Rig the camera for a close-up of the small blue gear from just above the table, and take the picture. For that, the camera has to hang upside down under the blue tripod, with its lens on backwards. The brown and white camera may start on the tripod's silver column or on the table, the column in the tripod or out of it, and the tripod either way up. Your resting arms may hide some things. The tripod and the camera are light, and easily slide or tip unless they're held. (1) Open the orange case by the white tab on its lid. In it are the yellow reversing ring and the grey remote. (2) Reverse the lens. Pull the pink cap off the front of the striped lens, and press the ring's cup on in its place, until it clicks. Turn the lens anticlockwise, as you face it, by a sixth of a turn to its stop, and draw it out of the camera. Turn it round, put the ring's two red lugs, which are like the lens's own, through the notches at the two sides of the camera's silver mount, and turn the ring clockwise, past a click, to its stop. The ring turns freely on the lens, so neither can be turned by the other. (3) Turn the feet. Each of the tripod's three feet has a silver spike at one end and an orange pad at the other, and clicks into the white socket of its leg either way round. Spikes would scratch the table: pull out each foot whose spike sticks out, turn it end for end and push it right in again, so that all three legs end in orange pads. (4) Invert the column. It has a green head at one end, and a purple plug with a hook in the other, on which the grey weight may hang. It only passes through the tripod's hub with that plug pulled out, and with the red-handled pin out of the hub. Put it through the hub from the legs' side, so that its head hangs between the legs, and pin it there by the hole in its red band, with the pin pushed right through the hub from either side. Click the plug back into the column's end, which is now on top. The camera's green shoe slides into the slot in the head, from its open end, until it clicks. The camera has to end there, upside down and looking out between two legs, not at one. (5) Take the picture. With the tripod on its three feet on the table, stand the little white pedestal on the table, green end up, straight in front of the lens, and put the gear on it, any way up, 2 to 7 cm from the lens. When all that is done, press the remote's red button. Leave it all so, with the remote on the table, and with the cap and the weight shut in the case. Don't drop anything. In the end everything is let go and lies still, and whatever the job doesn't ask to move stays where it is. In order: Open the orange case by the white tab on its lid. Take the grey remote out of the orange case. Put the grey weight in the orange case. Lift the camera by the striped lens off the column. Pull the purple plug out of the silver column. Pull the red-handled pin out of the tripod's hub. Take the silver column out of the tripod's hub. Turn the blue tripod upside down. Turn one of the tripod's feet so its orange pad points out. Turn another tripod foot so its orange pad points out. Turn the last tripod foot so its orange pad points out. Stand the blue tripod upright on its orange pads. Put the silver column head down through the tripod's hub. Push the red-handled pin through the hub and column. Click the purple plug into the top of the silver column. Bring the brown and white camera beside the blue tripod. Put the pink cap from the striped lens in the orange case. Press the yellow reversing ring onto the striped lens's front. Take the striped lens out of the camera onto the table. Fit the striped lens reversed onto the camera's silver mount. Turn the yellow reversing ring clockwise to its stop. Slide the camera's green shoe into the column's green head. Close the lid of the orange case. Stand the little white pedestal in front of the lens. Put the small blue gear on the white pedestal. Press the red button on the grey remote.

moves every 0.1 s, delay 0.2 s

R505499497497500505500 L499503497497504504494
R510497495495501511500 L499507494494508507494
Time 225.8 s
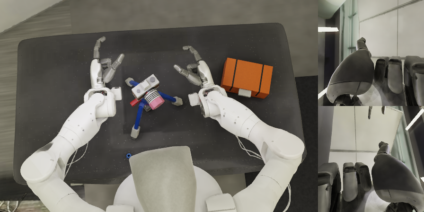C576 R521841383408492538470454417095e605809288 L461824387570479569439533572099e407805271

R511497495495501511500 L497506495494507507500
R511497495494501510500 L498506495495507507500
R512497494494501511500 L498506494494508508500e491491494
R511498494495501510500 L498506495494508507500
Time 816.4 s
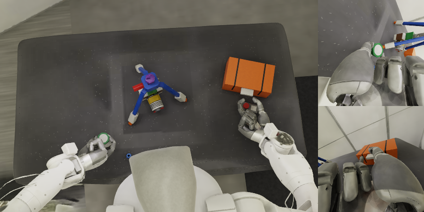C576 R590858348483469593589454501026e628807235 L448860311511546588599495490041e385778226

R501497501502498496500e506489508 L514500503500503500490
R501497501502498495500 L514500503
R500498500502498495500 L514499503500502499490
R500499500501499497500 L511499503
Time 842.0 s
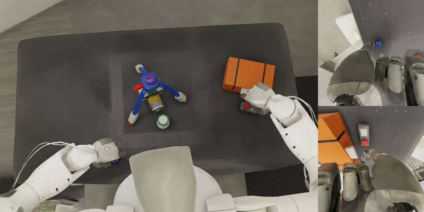C576 R591863346503599510551508414000e632790253 L456874292502600497579500561039e386785235

L500505500
L500504500500501501500
L500503500
L499503500500500500495
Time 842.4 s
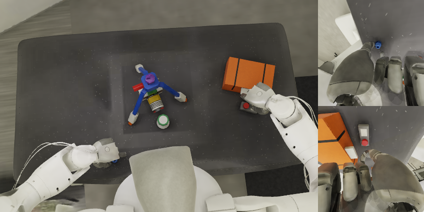C576 R591863346503599510551508414000e632790253 L456876292502600497579501561039e386785236

L499503500500500500495e500496505
L500504500e500496506
L500502503
L500503500
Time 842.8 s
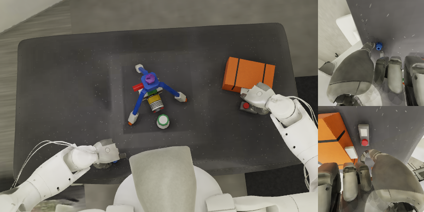C576 R591863346503599510551508414000e632790253 L456878292501600497580501560034e386785237

L500504500
L500504500
L500504500
L500504500
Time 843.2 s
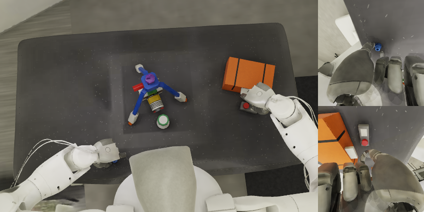C576 R591863346503599510551508414000e632790253 L456879292502600496580501560034e386785238

L500502500500500500495
L500501500500500500495
L500500500500500500492
L500500500500500500492
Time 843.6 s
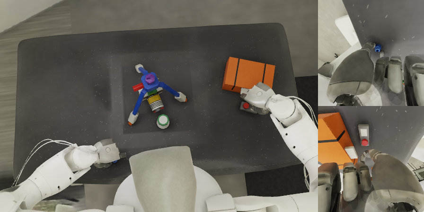C576 R591863346503599510551508414000e632790253 L456880292502600496580501560029e386786239

L500500500500500500492
L500500500500500500492
L500500500500500500492
L500500500500500500494
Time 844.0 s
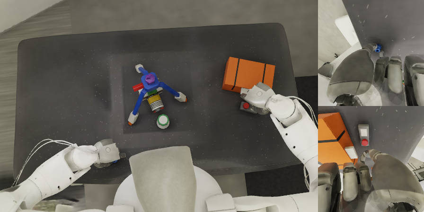C576 R591863346503599510551508414000e632790253 L456880292502600496580501560015e386786239

L500500500500500500495
L500500500500500500495
L500500500500500500495
L500500500500500500506
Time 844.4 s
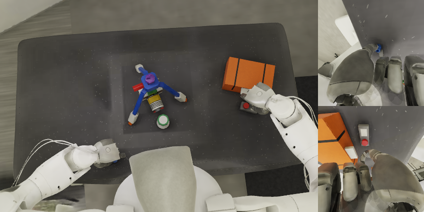C576 R591863346503599510551508414000e632790253 L456880292502600496580501560012e386786239

hold
hold
hold
L501494500
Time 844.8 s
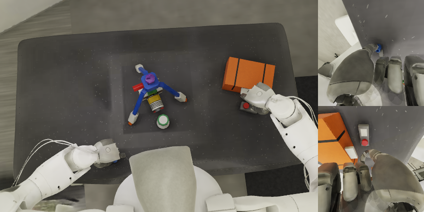C576 R591863346503599510551508414000e632790253 L456880292502600496580501560012e386785239

L502488501
L501487501
L501487501
L501488501500499499500
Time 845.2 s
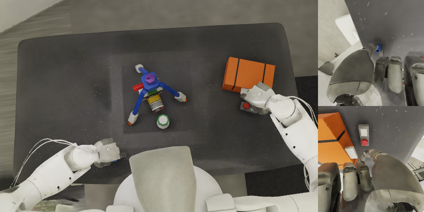C576 R591863346503599510551508414000e632790253 L457876292502600496580501560012e386785238

L506492504
L510495506500499498500
L512495507500499497500
L511495507500498497500
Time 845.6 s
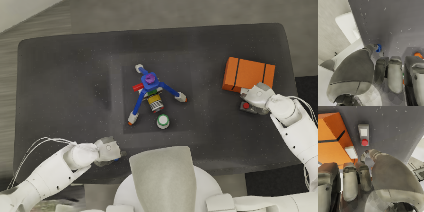C576 R591863346503599510551508414000e632790253 L459872293504600496579499561012e386784238

L511495507500498497500
L511495506500499497500
L511495506500499498500e502497511
L511496507500498498500e502497512
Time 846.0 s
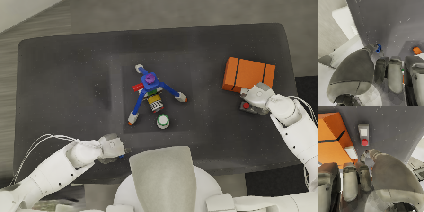C576 R591863346503599510551508414000e632790253 L464870296509600496578496563012e387785241

L512495509501499497500
L512496507500499497500
L512496507500498497500
L512497507500498498500
